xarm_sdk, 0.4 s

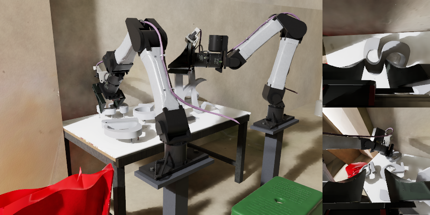R 289 32 229, 70 71 3, 65 -62 -43, 59. L 515 192 45, 65 -4 -76, -6 -100 0, 63. Camera -538 835 378, 71 -65 -26, -67 -74 0
right.set_servo_cartesian([288.8, 31.9, 229.2, -85.6, -64.4, -48.5])
right.set_gripper_position(574)
left.set_servo_cartesian([514.5, 191.7, 45.0, 179.9, -40.8, -3.4])
left.set_gripper_position(618)

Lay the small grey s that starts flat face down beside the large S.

right.set_servo_cartesian([289.5, 43.8, 225.3, -82.8, -64.4, -49.2])
right.set_gripper_position(563)
left.set_servo_cartesian([513.0, 192.2, 79.9, 176.8, -42.7, -0.6])
left.set_gripper_position(449)
